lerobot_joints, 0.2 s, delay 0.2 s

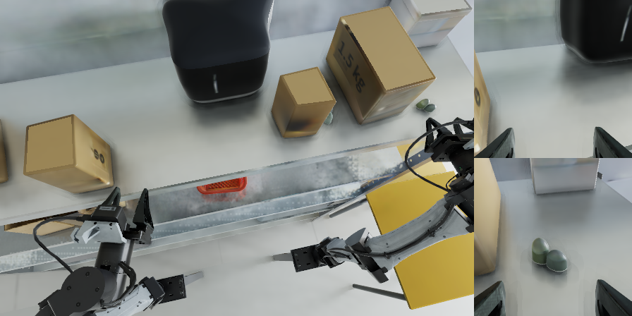R joints -68 87 130 -68 -55 -20, 242 -536 443, 95 -18 -25, -18 -98 -1, 62. L joints -60 64 111 -57 -46 -6, 210 186 471, 96 -25 -11, -25 -97 -1, 55. Camera 50 1 983, 35 -7 -93, -20 -98 0
{"right_j1.pos": -67.8, "right_j2.pos": 87.3, "right_j3.pos": 130.3, "right_j4.pos": -68.4, "right_j5.pos": -54.7, "right_j6.pos": -20.4, "right_grip.pos": 64, "left_j1.pos": -60.4, "left_j2.pos": 63.6, "left_j3.pos": 111.5, "left_j4.pos": -56.6, "left_j5.pos": -45.7, "left_j6.pos": -5.9, "left_grip.pos": 56}

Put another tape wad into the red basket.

{"right_j1.pos": -62.3, "right_j2.pos": 88.1, "right_j3.pos": 130.6, "right_j4.pos": -66.8, "right_j5.pos": -47.7, "right_j6.pos": -18.0, "right_grip.pos": 64, "left_j1.pos": -60.1, "left_j2.pos": 63.3, "left_j3.pos": 111.5, "left_j4.pos": -56.6, "left_j5.pos": -45.7, "left_j6.pos": -5.9, "left_grip.pos": 56}
